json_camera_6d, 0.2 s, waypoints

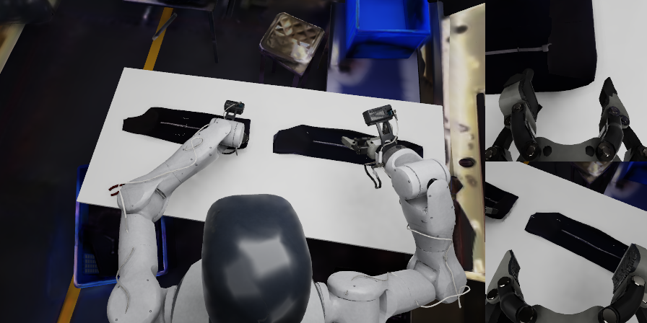R 350 -86 906, -23 -51 83, 96 -27 10, 121. L -26 -94 1175, 9 -3 100, 98 20 -9, 79. Camera 1144, -1 -34 -94
{"right": {"position": [0.350, -0.086, 0.906], "rotation": [-0.171, -0.814, -0.555, 0.958, -0.270, 0.100], "gripper": 0.121}, "left": {"position": [-0.026, -0.094, 1.175], "rotation": [0.196, -0.980, -0.048, 0.976, 0.199, -0.086], "gripper": 0.079}}

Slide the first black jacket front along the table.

{"right": {"position": [0.350, -0.086, 0.906], "rotation": [-0.171, -0.814, -0.555, 0.958, -0.270, 0.101], "gripper": 0.121}, "left": {"position": [-0.021, -0.097, 1.178], "rotation": [0.192, -0.980, -0.047, 0.978, 0.195, -0.076], "gripper": 0.075}}
